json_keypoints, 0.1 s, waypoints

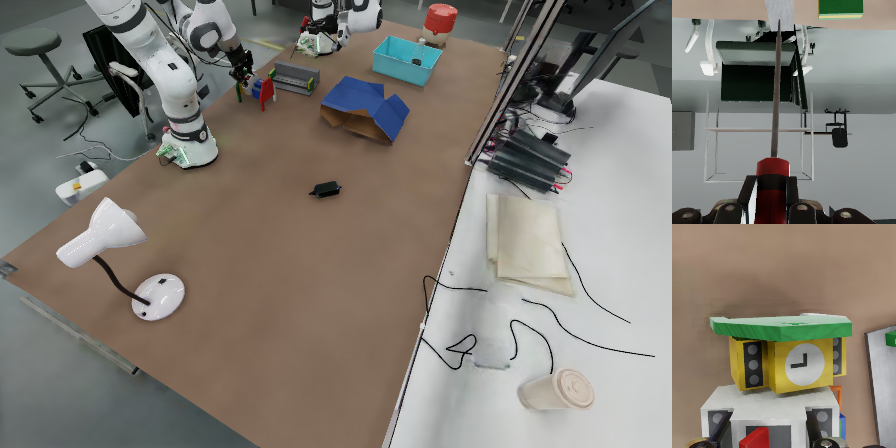R -33 -129 126, 1 34 -94, 2 94 34, 45. L 82 184 252, -95 -11 -29, 11 -99 0, 22. Camera 844 -1147 858, -21 55 -81, 90 44 6
{"right": {"points": [-33.8, -170.4, 238.7, -33.3, -159.7, 114.8, -31.9, -98.8, 137.1]}, "left": {"points": [196.0, 197.2, 287.4, 84.3, 163.5, 252.4, 79.5, 205.5, 252.6]}}

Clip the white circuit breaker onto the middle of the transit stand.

{"right": {"points": [-34.6, -169.2, 220.3, -33.4, -138.9, 103.5, -33.0, -115.8, 112.1]}, "left": {"points": [196.3, 196.9, 287.6, 83.7, 174.2, 251.6, 81.4, 194.5, 251.7]}}
